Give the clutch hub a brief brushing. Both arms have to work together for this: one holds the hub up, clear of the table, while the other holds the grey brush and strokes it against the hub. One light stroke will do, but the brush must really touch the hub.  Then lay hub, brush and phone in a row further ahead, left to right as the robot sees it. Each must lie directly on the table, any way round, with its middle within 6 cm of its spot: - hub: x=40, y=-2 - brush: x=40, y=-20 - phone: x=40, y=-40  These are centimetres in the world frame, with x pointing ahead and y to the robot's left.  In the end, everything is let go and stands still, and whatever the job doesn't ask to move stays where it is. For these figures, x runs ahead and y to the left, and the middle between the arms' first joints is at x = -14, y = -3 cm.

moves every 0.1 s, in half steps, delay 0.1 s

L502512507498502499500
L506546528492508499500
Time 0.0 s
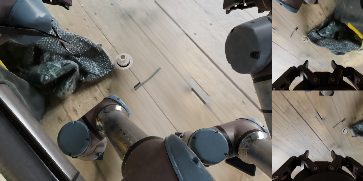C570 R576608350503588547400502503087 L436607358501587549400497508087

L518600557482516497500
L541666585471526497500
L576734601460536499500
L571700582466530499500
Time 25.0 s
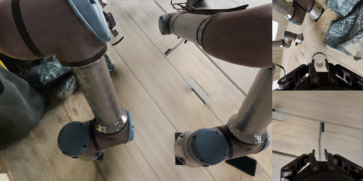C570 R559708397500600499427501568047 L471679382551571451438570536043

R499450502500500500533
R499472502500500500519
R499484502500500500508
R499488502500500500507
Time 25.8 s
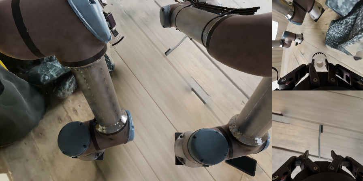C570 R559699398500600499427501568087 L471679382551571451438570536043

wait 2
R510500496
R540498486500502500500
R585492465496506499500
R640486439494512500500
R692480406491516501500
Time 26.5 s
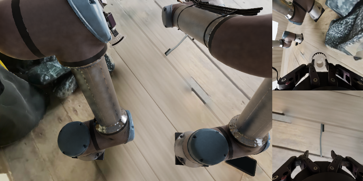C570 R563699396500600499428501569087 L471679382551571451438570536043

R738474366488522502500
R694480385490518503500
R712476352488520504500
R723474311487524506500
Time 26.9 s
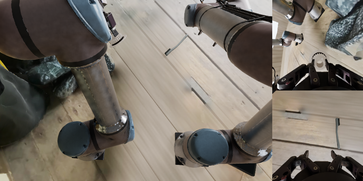C570 R587696384500600495433503574087 L471679382551571451438570536043

R677480340490520504500
R691478294486524507500
R635484343491518507500
R647482292488522508500
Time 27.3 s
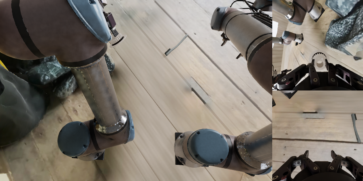C570 R611693364497600491440506580087 L471679382551571451438570536043

R649478245489526513500
R618482284491522512500
R610482240490526513500
R571488304494520510500
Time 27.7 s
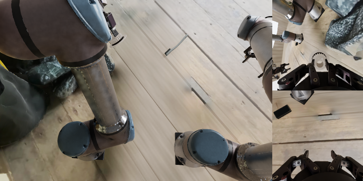C570 R629691338492599487448507585087 L471679382551571451438570536043

R561486264493524512500
R544486231493528517500
R529488279497522514500
R509490254498526516500
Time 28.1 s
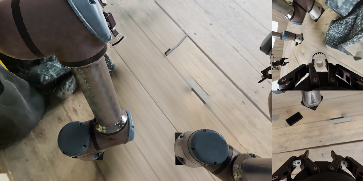C570 R638689310485598485456507590087 L471679382551571451438570536043

R484490248499528519500
R480494301499522514500
R461494295500524515500
R444496304502524516500
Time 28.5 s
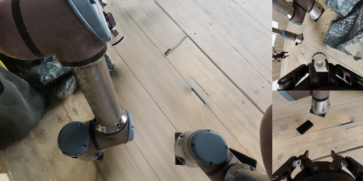C570 R638688282477596487466505594087 L471679382551571451438570536043

R431496309502524516500
R425498326505522515500
R428498357504520512500
R442500397504514510500
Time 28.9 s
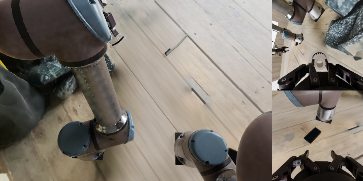C570 R631687259470595490475502597087 L471679382551571451438570536043

R459500434502510507500
R474500462502506505500
R486500481
R491502490
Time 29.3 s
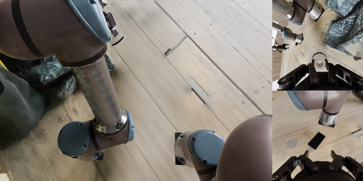C570 R626687250467594493480500598087 L471679382551571451438570536043

R495502496
R496502499
hold
hold
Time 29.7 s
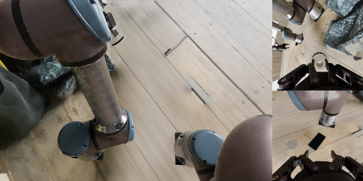C570 R625687249466594493480500598087 L471679382551571451438570536043

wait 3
R496504499499504497500
R485514494497514492500
R472530489495530485500
R455550484494550478500
R442566479494566472500
R430580476494580467500
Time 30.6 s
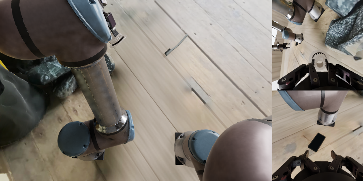C570 R622690248470595495491502600087 L471679382551571451438570536043

R426586475496586466500
R428586476497584469500
R437578479500574472500
R452560485502558479500
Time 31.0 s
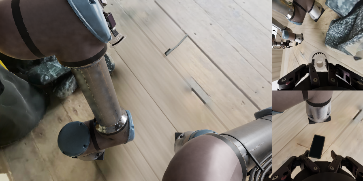C570 R613700245483598501525504597087 L471679382551571451438570536043

R470540490501538486500
R483522495501522492500
R493512497501512496500
R496504499501506498500
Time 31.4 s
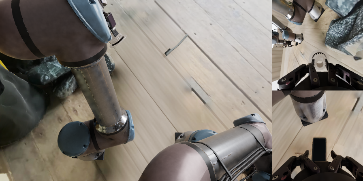C570 R609706243490599504543501590087 L471679382551571451438570536043

hold
hold
hold
hold
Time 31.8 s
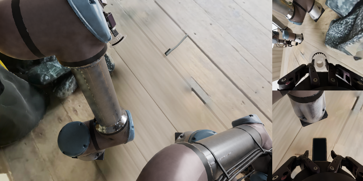C570 R608706243490599504545500589087 L471679382551571451438570536043

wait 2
L504504501
L511516504503502508490
L523534507508506518490
L538554513512508529490
L553572519519512540490
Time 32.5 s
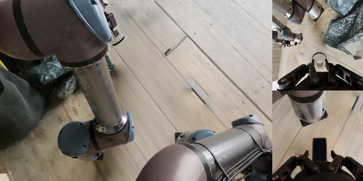C570 R608706243491599504545500589087 L473680382549573452436567537043

L567582527527512547490
L579584534535512553490
L591582541543510556490
L601574544550506554490
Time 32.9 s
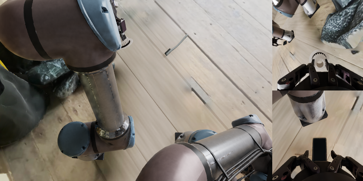C570 R608706243491599504545500589087 L480690385532585457427551546043

L609562545555502550490
L614548543558498544490
L612532538556496537490
L603520532553494530490
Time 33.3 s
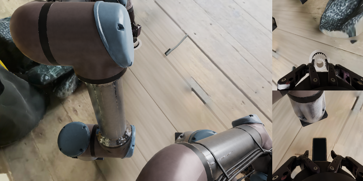C570 R608706243491599504545500589087 L492698390511597476420523555043

L589510525545494522490
L566502518535496514490
L545500511522498509490
L526498506514498503490
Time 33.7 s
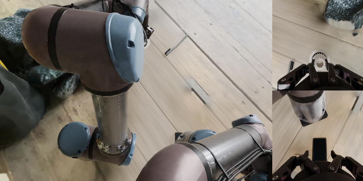C570 R608706243491599504545500589087 L503700393501600495417504556043

L514498503507500503490
L506498502
L502496501
hold
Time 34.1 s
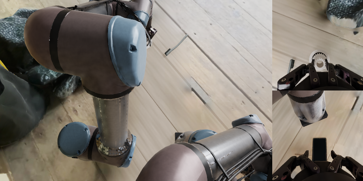C570 R608706243491599504545500589087 L506701394500600499417500556043

hold
hold
hold
hold
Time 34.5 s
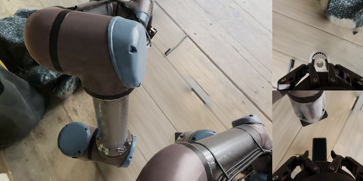C570 R608706243491599504545500589087 L506700394499600500417499556043

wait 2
R500510500
R500520500
R500530500 L500510500
R500538500 L500518500
R500538500 L500526500
R500538500 L500532500
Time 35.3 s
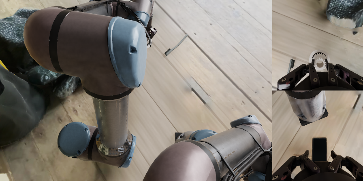C570 R608709243491599504545500589087 L506700394499600500417499556043

R498532499 L500530500
R498526499 L500526500
R498520499 L500522500
R498514499 L500516500
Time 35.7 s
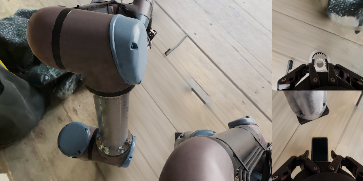C570 R608713243491599504545500589087 L506703394499600500417499556043

R500508500500500500460 L500512500498500499528
R500504500500500500460 L500508500498500499528
R500502500500500500460 L500506500500500500528
L500502500500500500528
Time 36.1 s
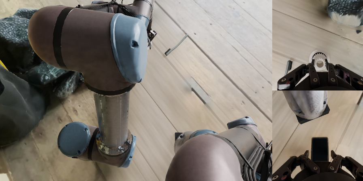C570 R608714243491599504545500589079 L506705394500600500417500556043

R500500500500500500460 L500488500500500500540
R498500499500500500460 L500476500500500500529
R498500499500500500460 L500464500500500500517
R498500499500500500460 L500452500500500500517
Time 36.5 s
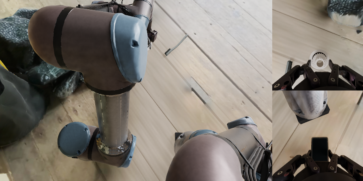C570 R609714243491599505545500589069 L506704394500600500417500556075

L500448500500500500508
L500446500
L500446500
L499452502
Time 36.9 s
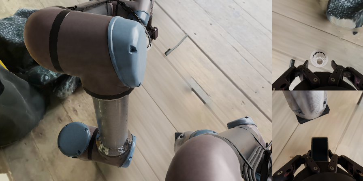C570 R609714243491599505545500589069 L506699394500600499417500556087

R498452499 L501420503
R498406499 L501386503
R502408501 L502396501
R500426500 L500420500
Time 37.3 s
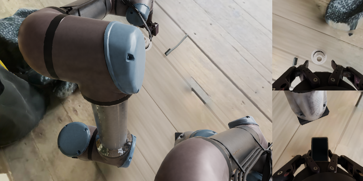C570 R608710243491599504545500589069 L506691394500600499417500556087

R500454500 L500450500
R500474500 L500472500
R500486500 L500484500
R500492500 L500488500
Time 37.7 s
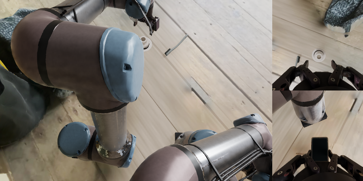C570 R608703243491599504545500589069 L506684394500600499417500556087

R500496500 L500492500
L500496500
hold
hold
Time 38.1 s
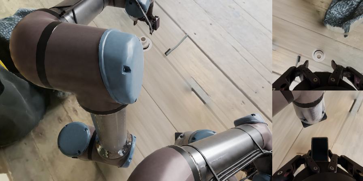C570 R608702243491599505545500589069 L506683394500600500417500556087

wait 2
R508500507
R525492525
R551480555
R584466598
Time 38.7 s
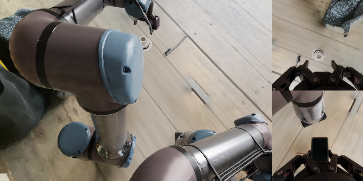C570 R609702244491599504545500589069 L506682394500600500417500556087

R610458647498500499490
R627452701
R602464672
R599466716
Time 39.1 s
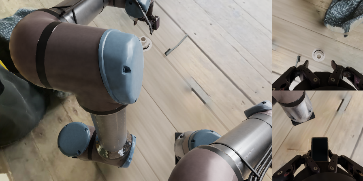C570 R621698259491600504545501589069 L506683394500600500417500556087

R587474763499500497490
R566480720
R549488773
R528494707
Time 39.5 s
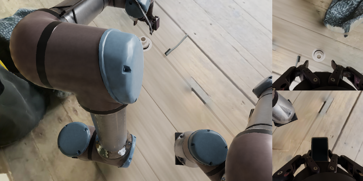C570 R632694286492600503545501589069 L506683394500600500417500556087

R508504761
R498506701
R472516760
R471514699
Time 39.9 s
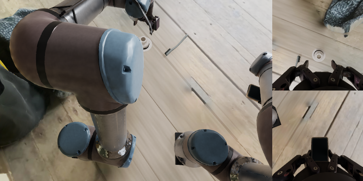C570 R635694314492600503545501589069 L506683394500600500417500556087

R438526753502500501490
R445522693
R411534736
R377546757
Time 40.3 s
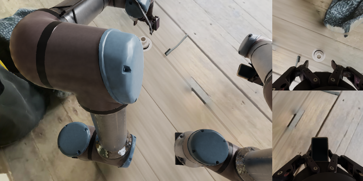C570 R630697341492600504545500589069 L506683394500600500417500556087

R391540709
R368548714501500503490
R358550695
R359550676
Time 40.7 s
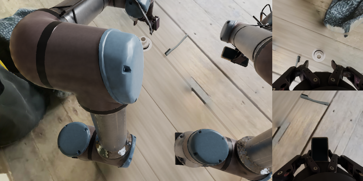C570 R617702368492600504545500589069 L506683394500600500417500556087

R380542640
R416528593
R448516555
R472508528
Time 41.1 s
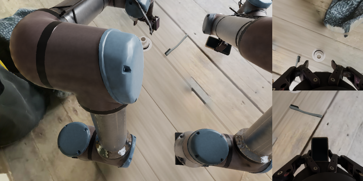C570 R602707386491600504545500589069 L506683394500600500417500556087

R486504514
R493502506
hold
hold
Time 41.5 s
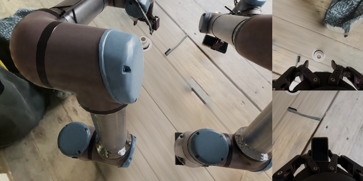C570 R600708389491599504545500589069 L506683394500600500417500556087

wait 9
R500510500
R500520500
R500528500
R500536500
